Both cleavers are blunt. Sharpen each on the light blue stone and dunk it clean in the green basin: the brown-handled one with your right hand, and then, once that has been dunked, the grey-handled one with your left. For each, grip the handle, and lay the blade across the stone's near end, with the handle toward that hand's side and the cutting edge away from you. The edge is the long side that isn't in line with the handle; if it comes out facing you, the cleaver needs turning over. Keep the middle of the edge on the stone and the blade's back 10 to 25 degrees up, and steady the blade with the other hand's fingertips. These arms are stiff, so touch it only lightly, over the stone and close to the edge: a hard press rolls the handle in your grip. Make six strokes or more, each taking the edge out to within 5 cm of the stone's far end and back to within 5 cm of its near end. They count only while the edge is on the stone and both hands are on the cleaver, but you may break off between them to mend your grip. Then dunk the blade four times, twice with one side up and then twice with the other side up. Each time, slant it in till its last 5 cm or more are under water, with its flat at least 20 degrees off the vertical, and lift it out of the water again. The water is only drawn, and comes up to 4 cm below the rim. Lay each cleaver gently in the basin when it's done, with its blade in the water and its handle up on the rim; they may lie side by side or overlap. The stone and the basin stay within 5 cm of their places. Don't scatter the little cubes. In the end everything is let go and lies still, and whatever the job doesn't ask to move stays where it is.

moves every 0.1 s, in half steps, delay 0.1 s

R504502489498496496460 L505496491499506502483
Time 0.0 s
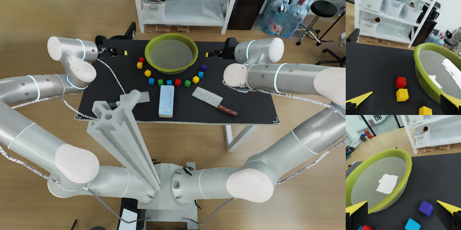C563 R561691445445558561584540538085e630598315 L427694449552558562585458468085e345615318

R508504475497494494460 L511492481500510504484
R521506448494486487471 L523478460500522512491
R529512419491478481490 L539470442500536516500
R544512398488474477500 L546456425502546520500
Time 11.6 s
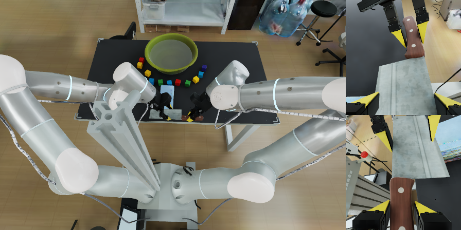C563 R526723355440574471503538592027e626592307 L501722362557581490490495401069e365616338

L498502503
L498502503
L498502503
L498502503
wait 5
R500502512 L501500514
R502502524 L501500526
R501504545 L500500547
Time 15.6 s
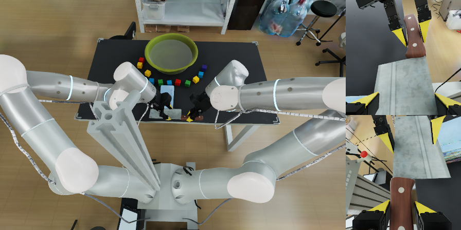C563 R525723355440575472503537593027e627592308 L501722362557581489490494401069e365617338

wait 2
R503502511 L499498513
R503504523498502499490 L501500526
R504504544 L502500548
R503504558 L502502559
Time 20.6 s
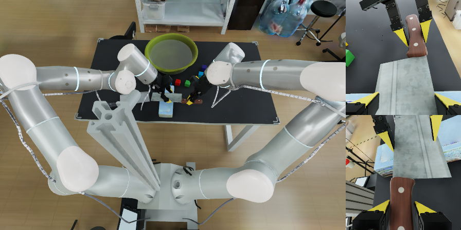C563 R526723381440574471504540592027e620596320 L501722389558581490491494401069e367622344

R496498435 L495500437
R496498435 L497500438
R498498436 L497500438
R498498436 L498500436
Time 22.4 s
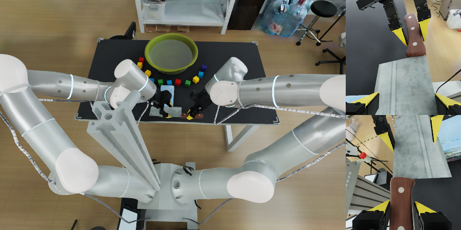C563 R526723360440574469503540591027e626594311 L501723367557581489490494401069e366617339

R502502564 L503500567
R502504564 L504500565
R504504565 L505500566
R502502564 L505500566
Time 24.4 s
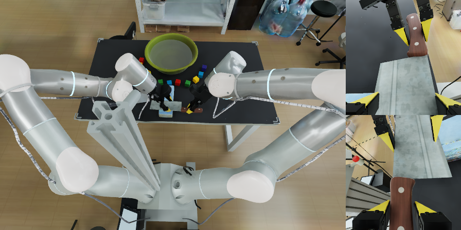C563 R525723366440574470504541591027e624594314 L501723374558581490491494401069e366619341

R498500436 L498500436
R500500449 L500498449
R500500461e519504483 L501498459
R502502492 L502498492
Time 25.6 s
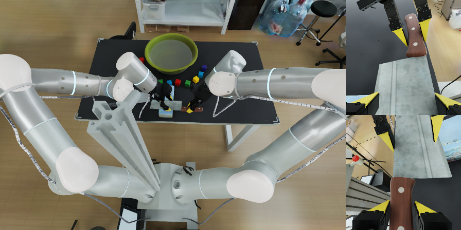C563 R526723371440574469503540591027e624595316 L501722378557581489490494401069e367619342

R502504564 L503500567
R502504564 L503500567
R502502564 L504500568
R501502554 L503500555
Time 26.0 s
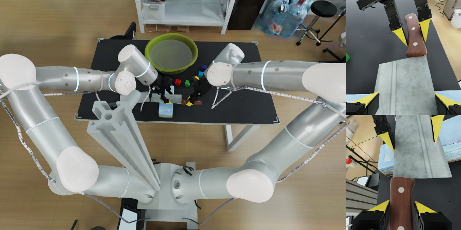C563 R526723382440574469503540591027e621597321 L501722389557581489490494401069e368622344

R502500543 L501500542
R501500510497500501490 L500500512
R501500487 L497500489
R500500461 L497502461
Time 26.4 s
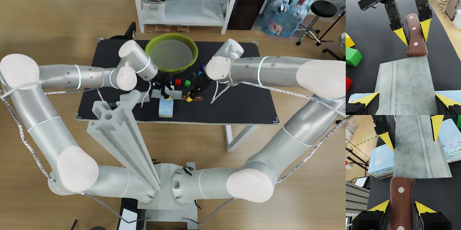C563 R526723387440574469504541591027e619598323 L502722395557581490490494401069e369623346

R497498445 L496500447
R498498436 L497502438
R498498436 L497500438
R498498436 L498500436
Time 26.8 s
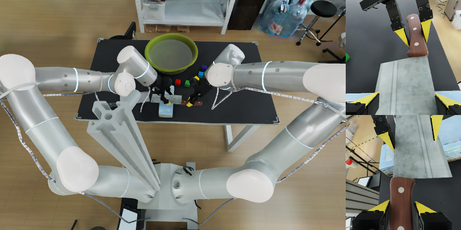C563 R526723378440574469504541591027e622597319 L501722386558581490491494401069e367621343

R498498436 L497500438
R498498436 L498500436
R498498436 L498500436
R498498436 L498500436
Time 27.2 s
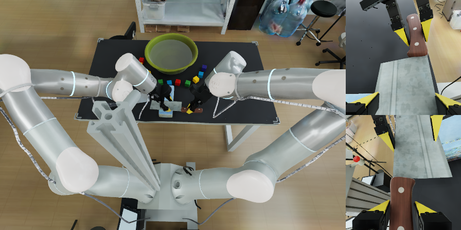C563 R526723366440574469504541591027e626595314 L501723374558581490491494401069e366619341

R498498436 L498500436
R500500449 L500498449
R500500461 L500498461
R500500479 L501498482
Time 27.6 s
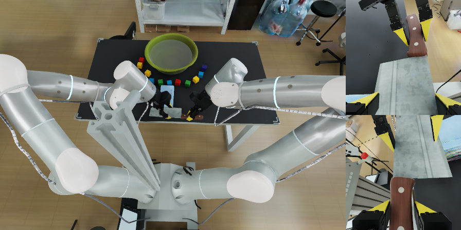C563 R525723356440574469504541591027e628594309 L501723364557581490491494401069e365616339

R501500491 L501500491
L500498500
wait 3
R502502513 L502500513
R502504524 L504500525
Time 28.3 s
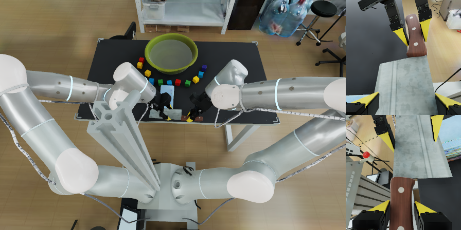C563 R525723355440574469503541591027e629594309 L501723362557581489490494401069e365616338

R502504543498502499490 L505500547
R504502556 L505500559
R504502565 L503498567
R503504567 L503498567
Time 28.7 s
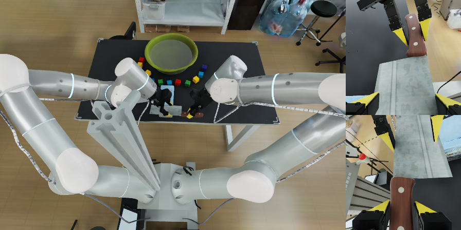C563 R526723362440574468503542591027e627595312 L501723370557581489490494401069e366617340

R502504564 L503500567
R502504564 L504500565
R504504565 L504500565
R504504565 L504500568
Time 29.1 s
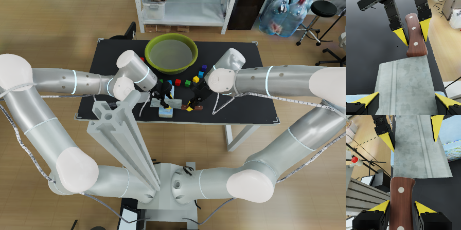C563 R526723373440574468503542591027e623596317 L501723381557581489490494401069e367620342

R502504564 L504500568
R502504564 L503500567
R502504552501500498490 L501500554
R502502540 L501500542
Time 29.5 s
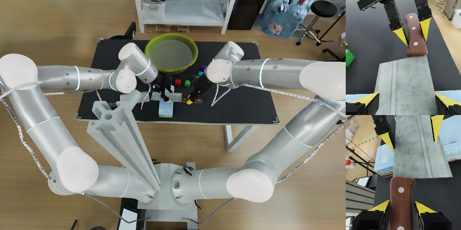C563 R526723384440574469504542591027e620598322 L501722392557581489490494401069e369622345

R501500510 L500500512
R501500487 L497500489
R500500461 L498500464
R497500445 L496500447
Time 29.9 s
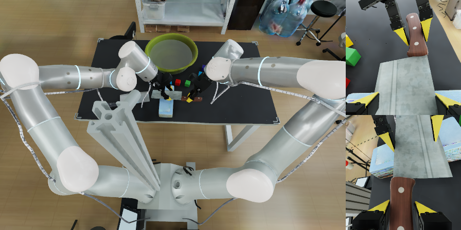C563 R526723386441574469504541591027e620598323 L501723394557581490491494401069e369623345

R498500436 L497500438
R499500434 L498500436
R500500437 L500498437
R500498437 L499498439
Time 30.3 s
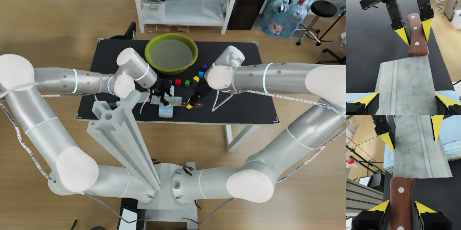C563 R526723376441574469505541591027e622596319 L501723384558581490491494401069e367621343

R498498436 L497498438
R498500436 L497498438
R498500436 L498500436
R500500437 L500500437
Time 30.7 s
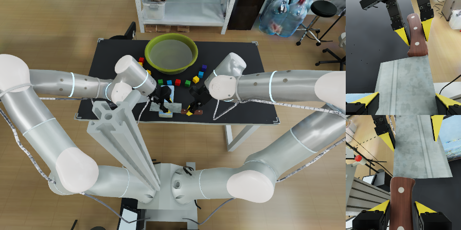C563 R525723363441574469505541591027e626594313 L501723372557581490491494401069e366618340

R500502449 L500498449
R502502462 L502498462
R502502492e509506501 L502498492
R503504515 L505498515
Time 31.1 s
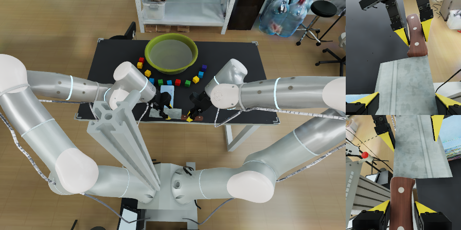C563 R525723355441574469504541591027e628594309 L501723363557581490491494401069e365616338

R504504541 L504498541
R504504556 L503500558
R502502564498502499490 L504500565
R504504565 L504500568
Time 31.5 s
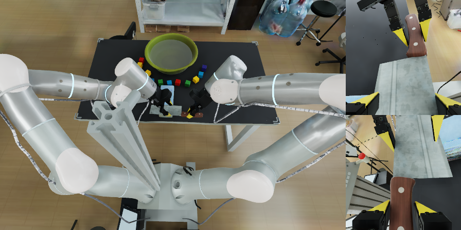C563 R526723362441574468504542591027e627595312 L501723370557581489490494401069e366617340

R503504567 L503500567
R503504567 L503500567
R502504564 L504500565
R502504564 L504500565
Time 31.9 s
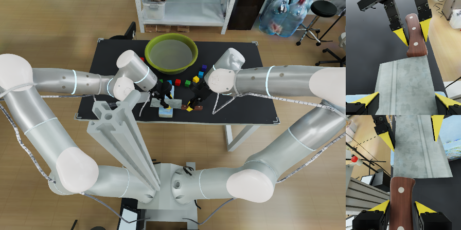C563 R526723373441574468504542591027e624596318 L501723381557581489490494401069e367620342

R502504564 L504500565
R502502564 L504500568
R501502554 L503500555
R501500542 L500500544
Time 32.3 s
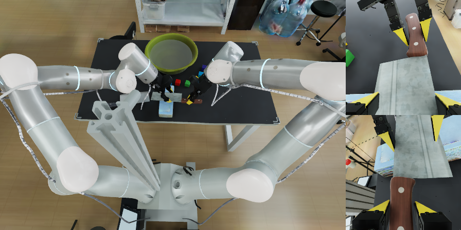C563 R526723384441574468504542591027e621598323 L502723392557581489490494401069e369622345

R501500510499498502490 L498500511
R501500487 L498500487
R498500460 L497500461
R497498445 L495500449
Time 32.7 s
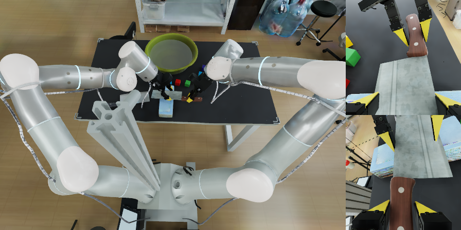C563 R526723386441574468503542591027e621599324 L502722394557581490491494401069e369623345

R498498436 L496500440
R498498436 L497500438
R498498436 L497500438
R498498436 L497500438
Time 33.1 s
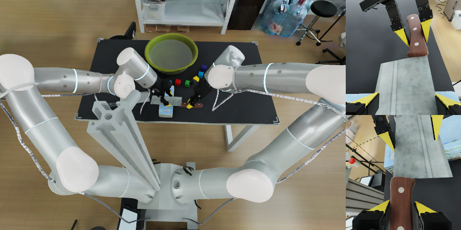C563 R526723376440574468504542590027e623597319 L501722384558581490491494401069e367621343

R498498436 L497500438
R498498436 L497500438
R498498436 L497500438
R498500436 L497500438
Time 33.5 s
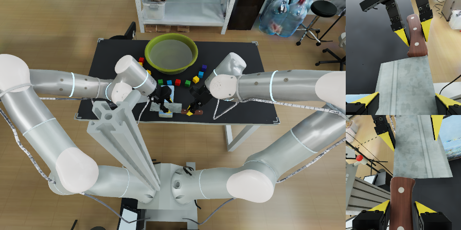C563 R526723363440574468504543590027e627595313 L501722372558581490491494401069e366618340

R498500448 L499500451
R500502461498500499490 L500500461
R500502479 L501500482
R501500491 L500500493
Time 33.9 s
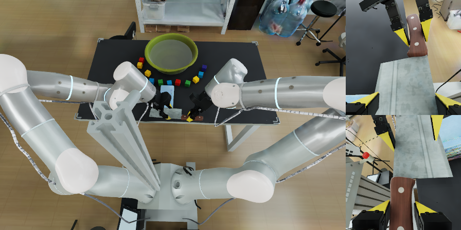C563 R525723355441574468504543590027e629595309 L501723363557581490491494401069e366616338

hold
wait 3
R500502512 L502500513
R502504524 L503500523
R502504543 L504500544
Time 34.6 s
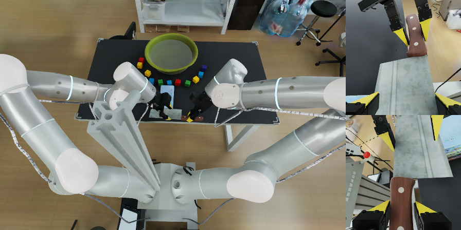C563 R525723355441574467504543590027e630595309 L501723363557581489490494401069e366616338

R502504557 L503500558
R502504564 L503498567
R502504564 L503498567
R504504565 L504500565
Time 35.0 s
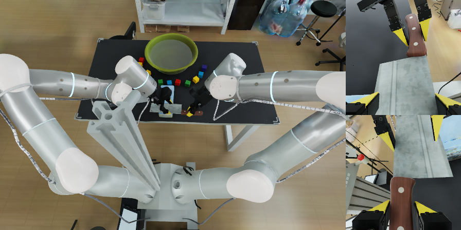C563 R526723363441574467503543590027e627595313 L501723371557581489490494401069e366617340

R504504565 L504500565
R504504565 L504500568
R502504564 L503500567
R502504564 L503500567
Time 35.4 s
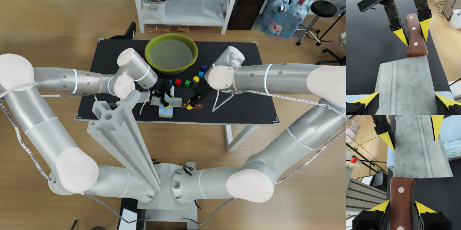C563 R526723376441574467503543590027e623597319 L501722384557581489490494401069e368620343

R502504564 L504500565
R501504554 L503500555
R500502539 L501500542
R499500509 L498500511
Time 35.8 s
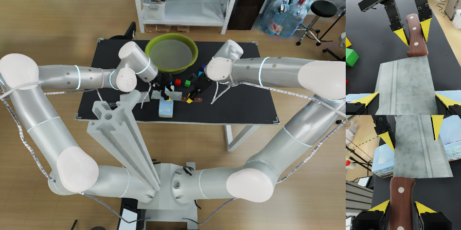C563 R526723386441574467504543590027e620599324 L502722394557581490490494401069e369623345

R499500486 L497500489
R498500460501498498490 L496500463
R499500446 L496500447
R498500436 L499500439
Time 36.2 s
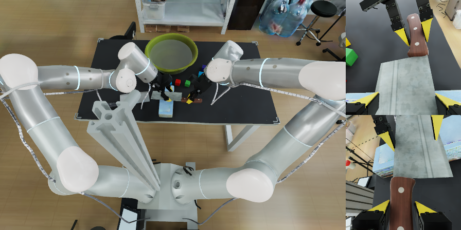C563 R526723383441574468504543590027e621598322 L501723391557581490491494401069e368622345

R498500436 L499500439
R498498436 L497500438
R498498436 L497498438
R498500436 L497498438
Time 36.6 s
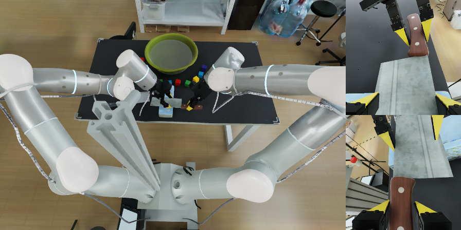C563 R526723372441574468504543590027e624596317 L501723380558581490491494401069e367620342

R498500436 L499500439
R498500436 L498500436
R498500436 L498498436
R500500449 L500498449
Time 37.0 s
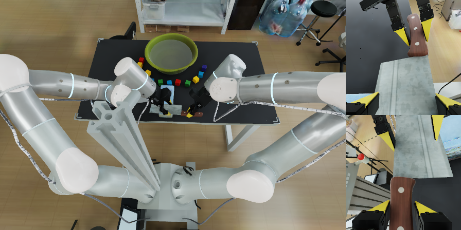C563 R525723360441574468504543590027e627595312 L501723369558581490491494401069e366617339

R500502461e519504483 L502498462
R500502479 L502498480
R502502489 L501500491
hold
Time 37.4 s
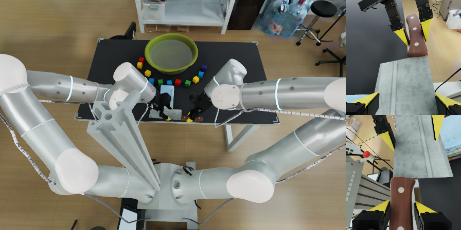C563 R525723354441574467504543590027e630595309 L501723362557581489490494401069e366615338

hold
hold
R500500500499500502504 L493484500
L488468497
L458436505502496501500
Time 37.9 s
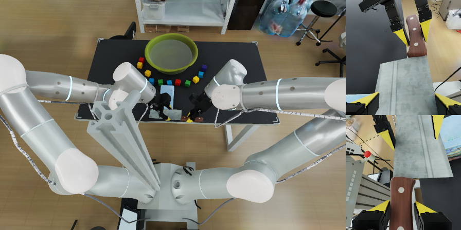C563 R525724353441574467503543590027e630595309 L500721362557581489490494401069e364614335

L431416511503494502500
R500500504501502503500 L394408531507490504500
R501500503501504505500 L368414543508486507500
R499498502501508514500 L352422555508480507500
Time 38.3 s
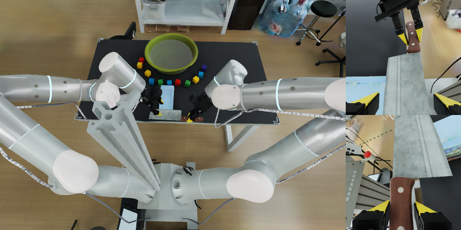C563 R525724354440573468503543590027e631596309 L486708364555583491493494400069e355606318

R500498500501510522500 L347430556508480507500
R503498499501512526500 L341444553507480509500
R503498499501512526500 L340454555507480509500
R503498499501512526500 L353468553505480507500
